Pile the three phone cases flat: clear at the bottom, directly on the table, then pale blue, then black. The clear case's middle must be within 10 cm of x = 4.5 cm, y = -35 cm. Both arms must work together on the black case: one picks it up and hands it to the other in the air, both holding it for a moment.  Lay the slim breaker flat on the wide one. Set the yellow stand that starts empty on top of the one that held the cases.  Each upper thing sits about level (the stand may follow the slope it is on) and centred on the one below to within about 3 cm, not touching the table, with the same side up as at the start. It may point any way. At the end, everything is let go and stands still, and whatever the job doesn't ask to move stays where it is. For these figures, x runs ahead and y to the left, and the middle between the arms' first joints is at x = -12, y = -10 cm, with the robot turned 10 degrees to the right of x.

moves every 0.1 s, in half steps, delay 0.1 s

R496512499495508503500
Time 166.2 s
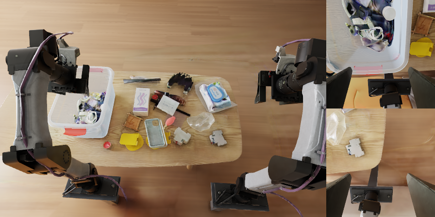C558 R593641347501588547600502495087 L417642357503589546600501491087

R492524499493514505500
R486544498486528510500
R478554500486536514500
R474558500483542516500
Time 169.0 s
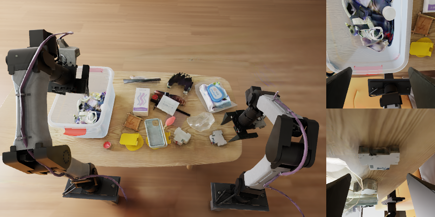C558 R573703343482598494521498402087 L417642357503589546600501491087

R482520499
R484518499
R484518499
R484518499
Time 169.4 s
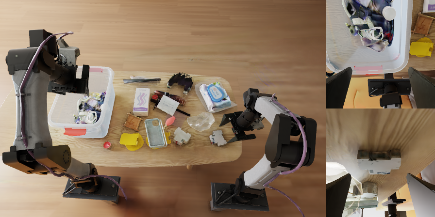C558 R572706342482598494521498402087 L417642357503589546600501491087

R484512497
R486506498
R488504500
R488502502
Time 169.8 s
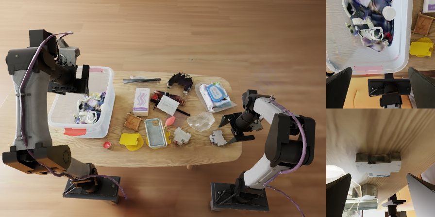C558 R572708342482598494521498402087 L417642357503589546600501491087

R488502502
R488502500
R490502500
R494502499
hold
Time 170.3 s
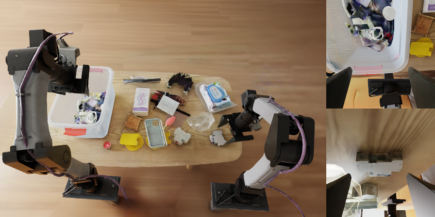C558 R570708342481598494522498402087 L417642357503589546600501491087

hold
hold
hold
R496504499
R492508497
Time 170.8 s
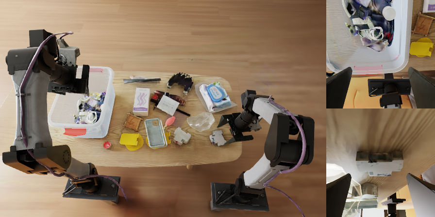C558 R570708342480598494522499402087 L417642357503589546600501491087

R489510494
R493508495
R494510497
R498512500
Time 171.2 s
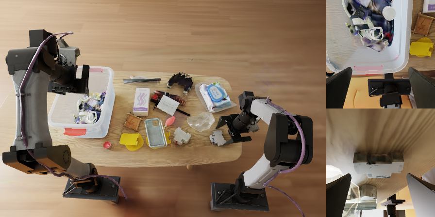C558 R569710342480598494522499402087 L417642357503589546600501491087

R498510498
R498504498
hold
hold
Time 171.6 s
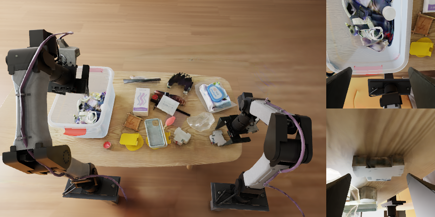C558 R568711341480598494522498402087 L417642357503589546600501491087

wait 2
R498506500
R494512499
R494512497
R494514497
R496514497
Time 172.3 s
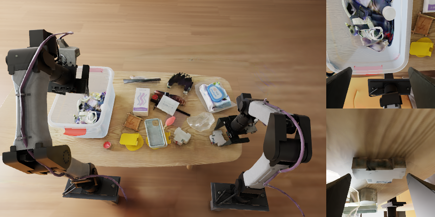C558 R567713341480598494522499402087 L417642357503589546600501491087

R496516497
R496518497
R498512498
R498506498
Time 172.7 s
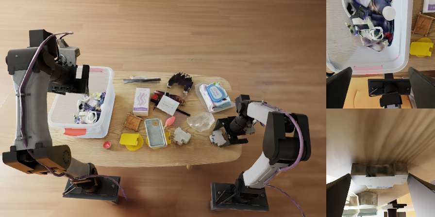C558 R567716341481598494522499402087 L417642357503589546600501491087

hold
hold
R500500500498500500479
R500500500498500500479
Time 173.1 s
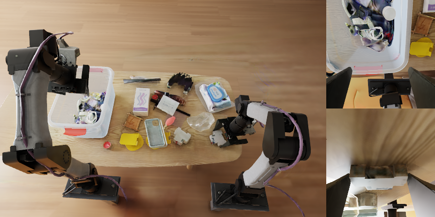C558 R567716341480598494522498402078 L417642357503589546600501491087

R500500500500500500488
R502500500500500498490
R502500500500500498490
R502500500500500498490
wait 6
R503474496
R505448493504500501490
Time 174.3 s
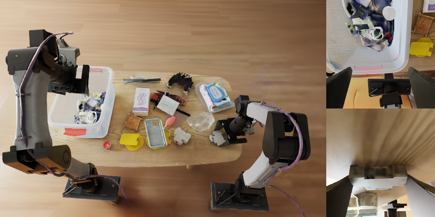C558 R566716341480598493522498402077 L417642357503589546600501491087

R508422487506500501490
R514402498514500500490
R515414509516500499490
R511416508516498499490
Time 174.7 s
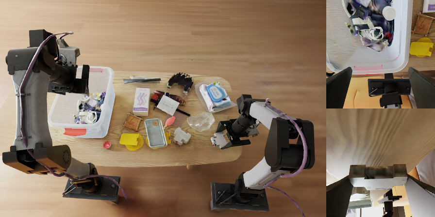C558 R566705335480597490522494403077 L417642357503589546600501491087

R505412497512498500490
R506428503514498500490
R494442513516482499490
R482454511512468500490
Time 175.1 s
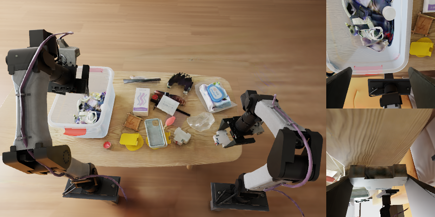C558 R566696333480597490523495403077 L417642357503589546600501491087

R466458511510454500490
R457464513508448499490
R451470514506446501490 L477510494496494499500
R451472514506448501490 L453518490492488497500
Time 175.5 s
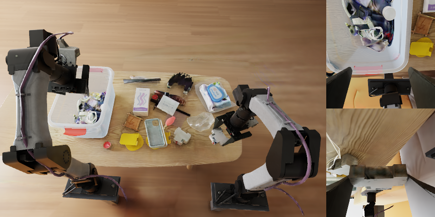C558 R558691333482597486547496412077 L417642357503589546600501492087

R457476515506454501490 L432526485490484496500
R465478517508460501490 L424532483488484496500
R469480517506462501490 L424536483487484494500
R481482515506472501490 L449526490489492494500
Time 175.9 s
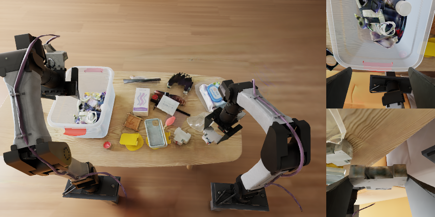C558 R550689333485597482565496424077 L404647354499591541600499504087

R479486517506474501490 L449526490489492494500
R477486517506472501490 L441528488491490494500
R469486517506468501490 L425532486489484494500
R477488515506474501490 L445526489491490494500
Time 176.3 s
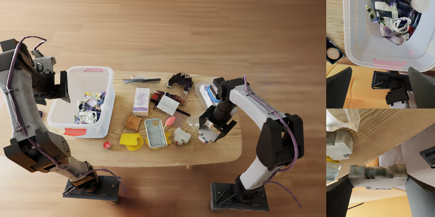C558 R545689335488597481575496434077 L393651352498593535599497513087

R479488517506472501490 L445526489491490494500
R479490519504470501490 L437526488491488494500
R472492522506466501490 L424530483489484494500
R479492517506474501490 L441520490492488497500
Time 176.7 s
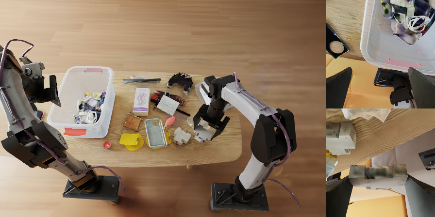C558 R541689336491597479584496445077 L383657349499596528597495522087

R479492517506474501490 L438514492494488499500
R479492519504470501490 L431510491496486501500
R472496522504466503490 L415516488492482501500
R479496519504472503490 L433514491494486501500
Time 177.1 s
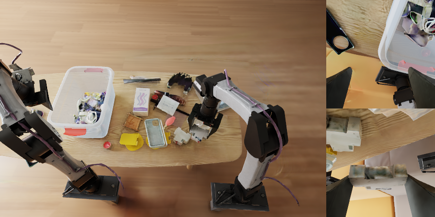C558 R536690337494597478590496457077 L373661347499597523595493531087

R481496519504472503490 L433514489494486501500
R478496521506470501490 L425512488493484503500
R472500524506466503490 L412516483491480503500
R479500519504472503490 L429514486491486503500
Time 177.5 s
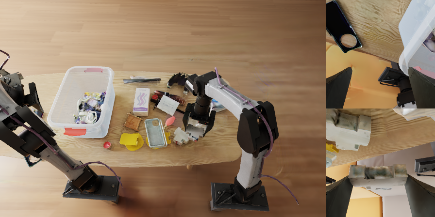C558 R532691339496597477595497470077 L362665346499598519592493539087

R480500521504472503490 L430516484493486505500
R478500523504470501490 L423514485495484507500
R471504526504466501490 L412518482492480509500
R478502521504472503490 L430516484493484507500
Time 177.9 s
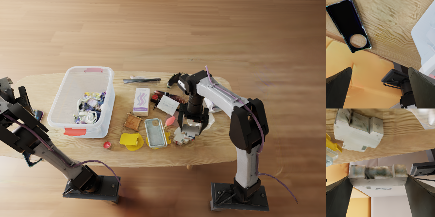C558 R527693341500597476599496484077 L351669344498599515588494547087

R480504521504472503490 L432520483493482507500
R480502523504470503490 L426522484493478507500
R474506524504466503490 L412528482492472509500
R481504519504472503490 L430524482493476507500
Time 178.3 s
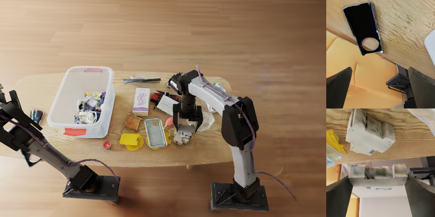C558 R523695343502597476600497497077 L341674342495599512584498554087

R487506518504472503490 L438530484491478505500
R489506520504472501490 L433534487493480505500
R487510520504470501490 L430544484491480505500
R487514516504474501490 L448564483488484496500
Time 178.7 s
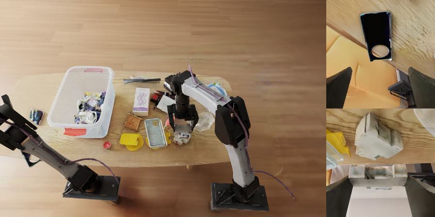C558 R520697344505597477599497510077 L331681340494600508579500561087

R491514515502482502490 L470576487487488490500
R491512519504488503490 L483578495488492488500
R493508519506492503490 L487554496491494492500
R493512519506492503490 L490552498494494497500
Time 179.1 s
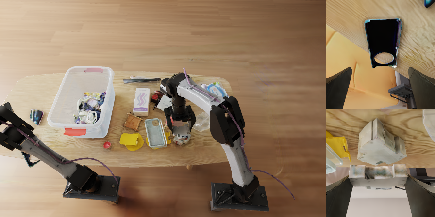C558 R519700344508597476599496516077 L329693339503600501577497564087

R493516517506494503490 L492546501
R493520515504496503490 L503548496496496499500
R498518510 L507534495
R501520506 L504518499
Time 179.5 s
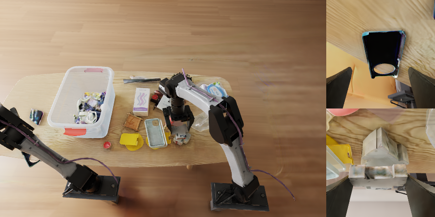C558 R517702346506597478599498517077 L329703339505600499577497564087

R504520503 L502506500499496506500
R506522499 L500498500501496508500
R506520499 L498490502501496508500
R506518499 L498486502501496508500
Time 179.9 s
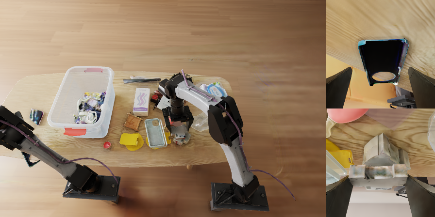C558 R517704346506598479599498517077 L331709338507600498576496565087

R506520501 L497486506502496511500
R506520499 L497490506502498511500
R506516499 L497482504501498508500
R506510499 L497476506501498508500
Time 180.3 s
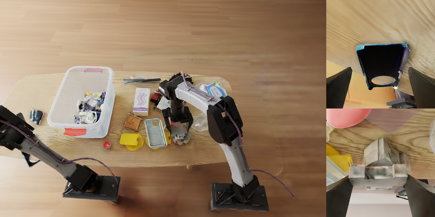C558 R517706346506598479599498517077 L331711338506600499576496565087

R506508501 L495472505501498508500
R506508501 L495472505501498508500
R506508501 L493472507503498509500
R506506501 L493472507502498511500
R506504501 L493474507503498509500
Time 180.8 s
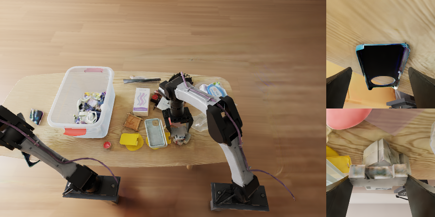C558 R517707346506597478598498518077 L331710338505600499575497566087

R504502503 L495480503501500506500
L498494502
hold
hold
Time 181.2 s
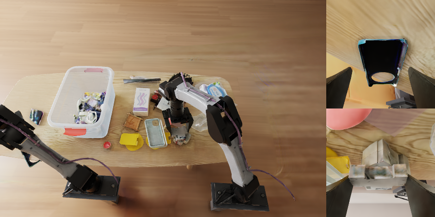C558 R517707346506597478598498519077 L330708339502600499575499566087

hold
hold
R502500502500500500514
R502500502500500500511
R502500502500500500508
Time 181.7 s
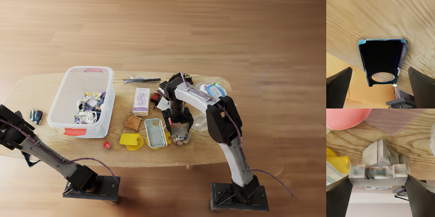C558 R517707346507597478598498519087 L330708339502600499575499566087

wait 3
R498498502
R495500503
R492476509
R490450514504500503500
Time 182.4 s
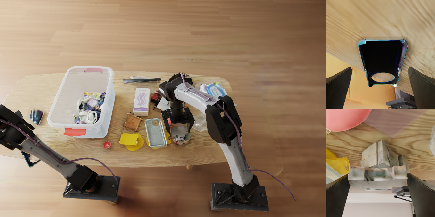C558 R518708345508597477598497519087 L330708339502600499575499566087

R483424519509500508500
R478414521514500510500
R455428517516500515500
R430442517519502519500
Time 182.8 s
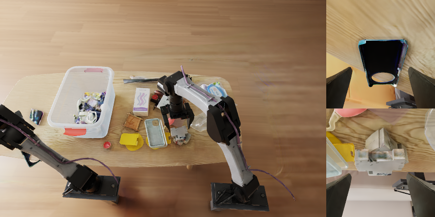C558 R515698348505598480598499519087 L330708339502600499575499566087

R430458509515502519500
R421474499512504516500
R415486500510506516500
R411486502507506517500
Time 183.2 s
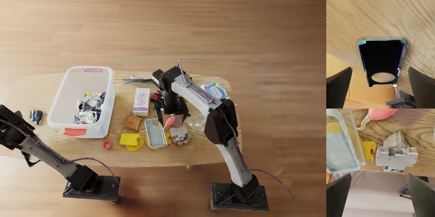C558 R505693351498599490598504520087 L330708339502600499575499566087

R434484495504506515500
R442488495504506515500 L507508497
R446490495504506515500 L511512496
R444492497506504515500 L517512493
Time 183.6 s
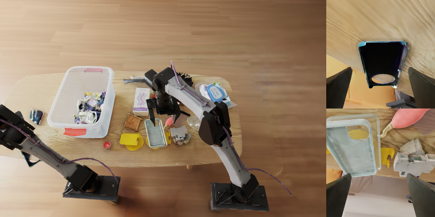C558 R498694352494600493598507518087 L331710338503600499575499566087

R444494495506502515500 L513500496
R457492493502502512500 L506488499
R467494493500502510500 L502488500
R470498495501504508500 L500490502
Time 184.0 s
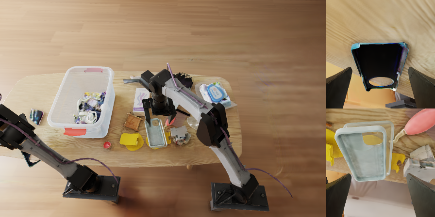C558 R493695352491599496598510519087 L333712338503600498576498565087

R471502493499502508500 L500494500
R471506489497502506500 L500496500
R471508489497500506500 L500496500
R471504491499502508500 L500496500
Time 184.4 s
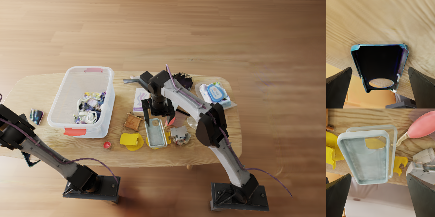C558 R492697352491599495598510518087 L333713338503600499576498565087

R473494494501502508500 L500492502
R477490490499502506500 L500490500
R482490487499500506500 L500490500
R482490489499500506500 L500490500
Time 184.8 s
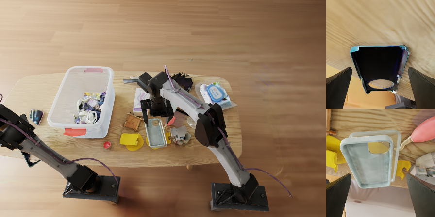C558 R491698353490599496598511518087 L333714338503600498576498565087

R484488489499500506500 L498490502
R484488489 L498490502
R486488490 L498492502
R489490494 L498494502
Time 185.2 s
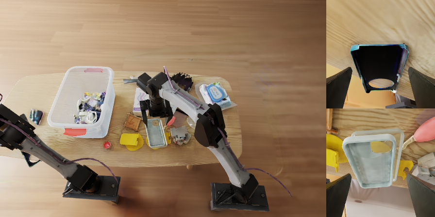C558 R489698352489599496598511518087 L333713338503600499576499565087

R494490499
R498490502
R497490504
R497492504
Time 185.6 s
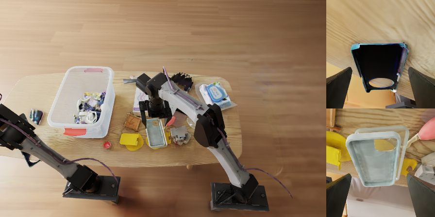C558 R488698351488599495598513518087 L333712338502600499576499565087

R499492504
R500492502
R500492502
R500492502
R500492502
R502494500
R502496500
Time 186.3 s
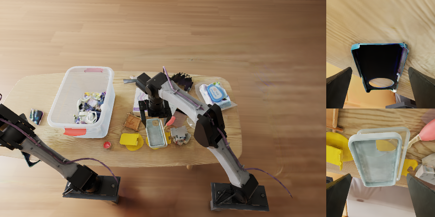C558 R488697352488599496598513518087 L333712338502600499576499565087

R502496498
R502496500
R502496500
R502496500
hold
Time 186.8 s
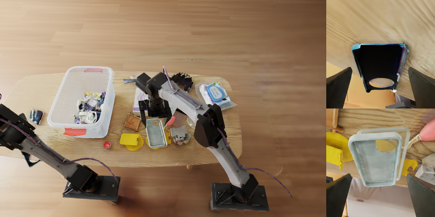C558 R488697352487599496598513518087 L332712338502600499575499566087

hold
R500502498504498503500
R499508496507496505500
R501514492507496505500
R504520487506494501500
R502530486500494498500 L502506498
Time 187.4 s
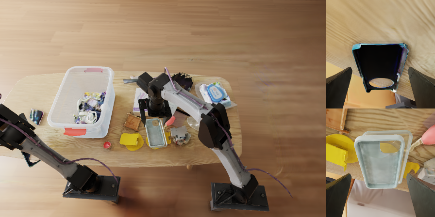C558 R487696352481598502597518519087 L332712338502600499575499566087

R502536486499494496500 L502510498
R502538490497494495500 L505514497
R504536490497494493500 L505518497
R501534492499496496500 L509524495
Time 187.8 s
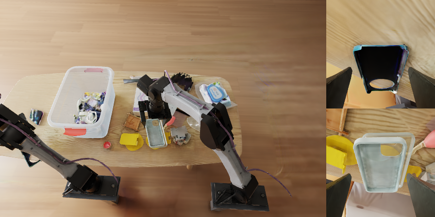C558 R487699352481598502596518519087 L331712339500600500576500566087

R502540490497496493500 L511530494
R504538488497496493500 L516530490497498493500
R504532490497496493500 L518528491495498493500
R506530489497496493500 L518526491495500493500
